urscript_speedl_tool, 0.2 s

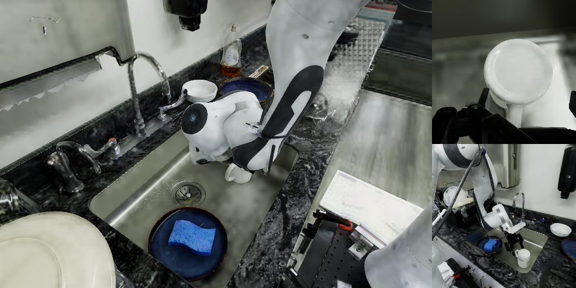R 105 580 590, 40 81 43, 75 -2 -66, 87. Camera 673, 3 65 76, 100 -5 0

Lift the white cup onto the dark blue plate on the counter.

speedl(in_tool([0.030, -0.002, 0.067, -0.01, 0.00, -0.02]), a=5)
rq_move(0)
